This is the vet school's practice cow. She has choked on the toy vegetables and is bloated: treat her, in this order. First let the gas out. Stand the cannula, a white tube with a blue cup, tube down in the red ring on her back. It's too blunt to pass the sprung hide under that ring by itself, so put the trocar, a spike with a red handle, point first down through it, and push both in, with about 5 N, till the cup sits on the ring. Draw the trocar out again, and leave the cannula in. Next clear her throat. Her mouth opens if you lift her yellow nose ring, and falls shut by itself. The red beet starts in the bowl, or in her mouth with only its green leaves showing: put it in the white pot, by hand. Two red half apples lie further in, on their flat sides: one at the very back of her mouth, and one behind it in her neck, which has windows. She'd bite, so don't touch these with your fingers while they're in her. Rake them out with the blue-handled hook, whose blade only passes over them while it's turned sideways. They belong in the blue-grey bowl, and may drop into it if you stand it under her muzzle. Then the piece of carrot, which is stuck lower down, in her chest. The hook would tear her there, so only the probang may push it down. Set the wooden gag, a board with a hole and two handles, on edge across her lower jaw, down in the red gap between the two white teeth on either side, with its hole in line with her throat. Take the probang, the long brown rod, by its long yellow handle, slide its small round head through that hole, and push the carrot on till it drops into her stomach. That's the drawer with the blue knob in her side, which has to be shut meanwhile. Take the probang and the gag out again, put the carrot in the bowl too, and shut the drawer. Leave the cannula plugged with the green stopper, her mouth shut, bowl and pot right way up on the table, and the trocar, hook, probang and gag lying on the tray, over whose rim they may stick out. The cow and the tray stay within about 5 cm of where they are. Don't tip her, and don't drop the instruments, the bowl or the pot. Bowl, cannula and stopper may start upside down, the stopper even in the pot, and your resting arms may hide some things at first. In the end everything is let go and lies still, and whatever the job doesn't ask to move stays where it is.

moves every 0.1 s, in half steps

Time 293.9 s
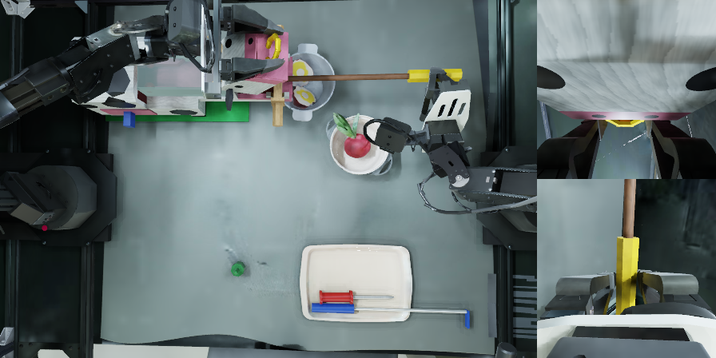C587 R562680300496551586505586449021 L496646300600509498502502600040

R531500499
R527500499
R527502499
R525502498
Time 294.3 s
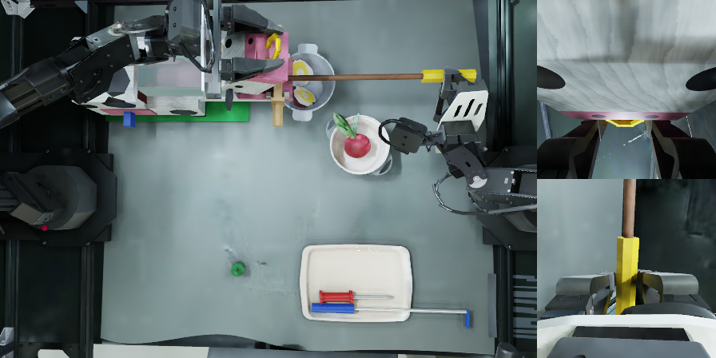C587 R568680300496551586504586449021 L496646300600509498502502600040

R527502500
R527502500
R529504499
R527504499
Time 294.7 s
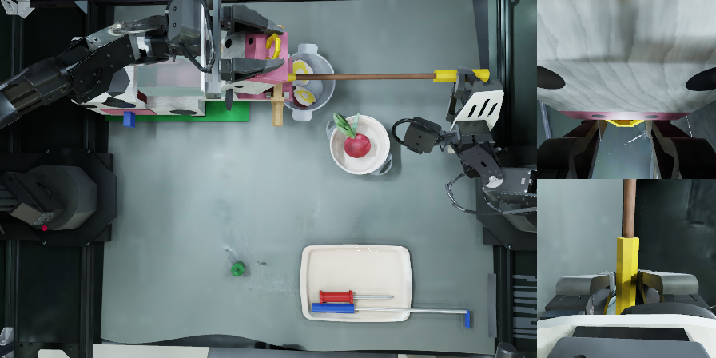C587 R573680300496551586504586449021 L496646300600509498502502600040

R529504499
R529502499500502500490
R542498498
R554498497
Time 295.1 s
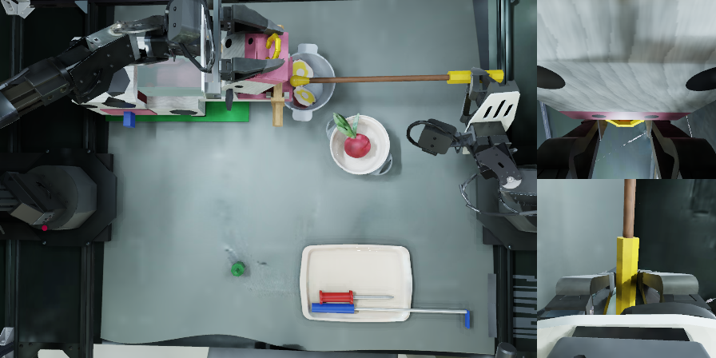C587 R580680300496551586505586449021 L496646300600509498502502600040

R562498493496502501490
R559502488493502502490
R530504470484502504490
R507506456478502505490
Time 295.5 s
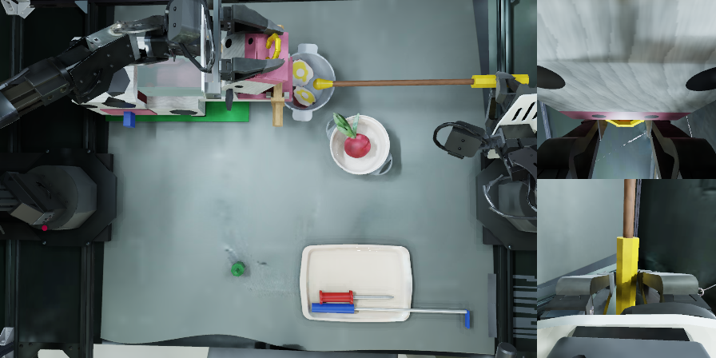C587 R589680296497556582505582444021 L496646300600509498502502600040

R481510437470502505490
R463508427466500506490
R465504442472500503490
R462502439472500503490
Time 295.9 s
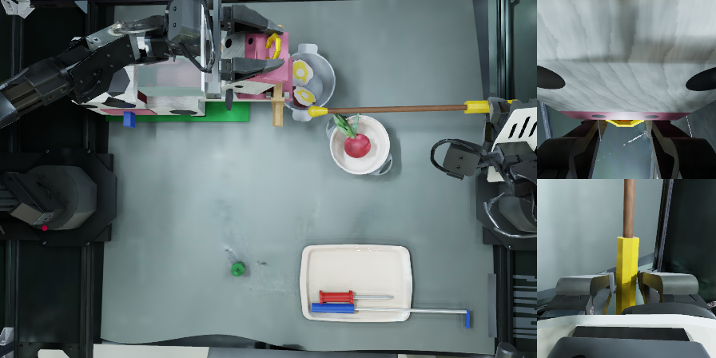C587 R586683286496570571505571430021 L496646300600509498502502600040

R457502432472502503490
R454504429472500503490
R454504427472502503490
R453502422472504503490
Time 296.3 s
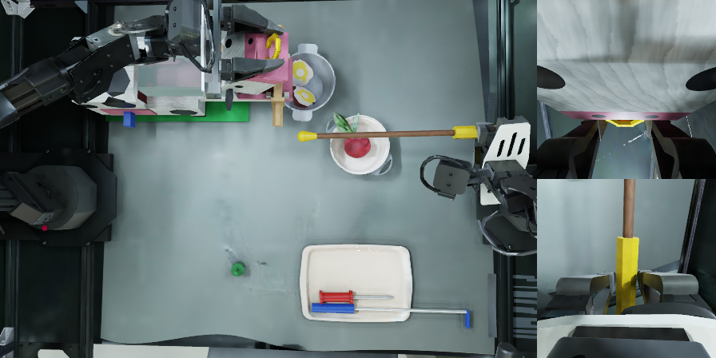C587 R581684274496581558505558419021 L496646300600509498502502600040

R450502418470502503490
R463500441481500503490
R463500441481502503490
R459500432476502504490
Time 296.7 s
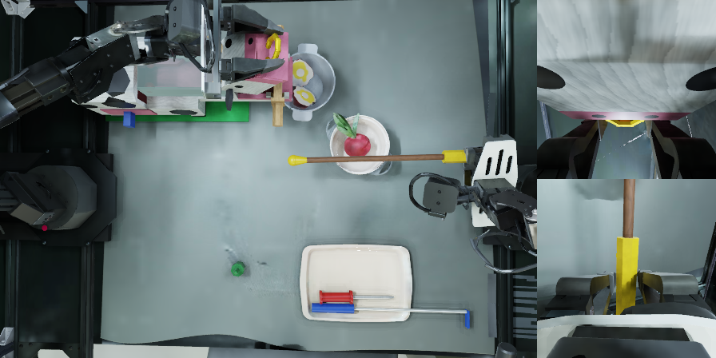C587 R577685263497589546506546412021 L496646300600509498502502600040

R452500418474502504490
R462500437481502503490
R461500435480502505490
R458502428478504505490
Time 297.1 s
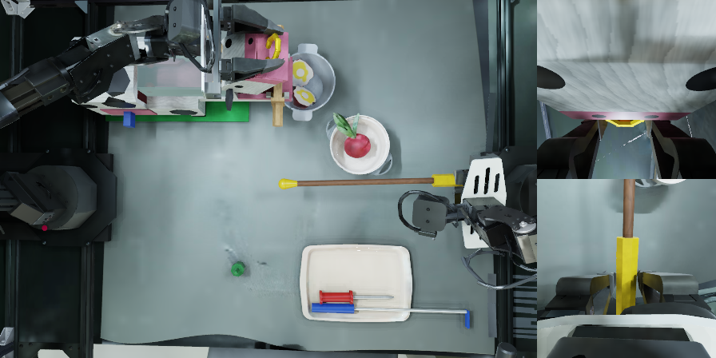C587 R572686252497594535505535406021 L496646300600509498502502600040

R453502414474502504490
R463500435481502503490
R463500433480502505490
R461502424478504505490
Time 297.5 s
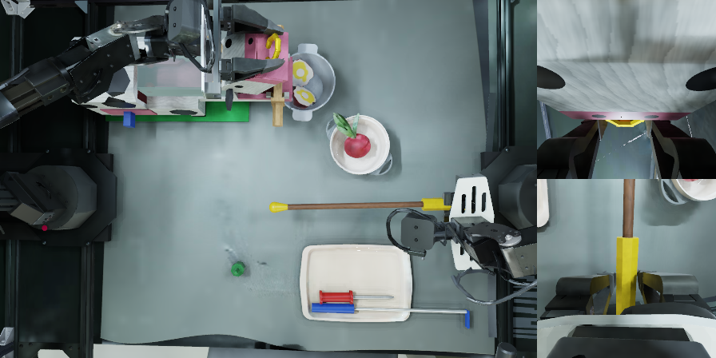C587 R568688241497597523505524403021 L496646300600509498502502600040

R456504411474502504490
R465502434481502503490
R463506433483502504490
R463512425478504505490
